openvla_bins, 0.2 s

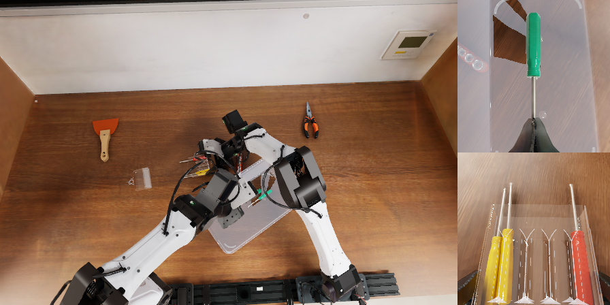R -78 40 1013, -75 46 48, -24 -86 44, 75. L 21 152 834, 42 11 90, 54 77 -35, 1. Camera 940, 1 -45 -89

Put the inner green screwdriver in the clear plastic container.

128 128 128 128 128 128 164 140 138 137 128 134 131 0
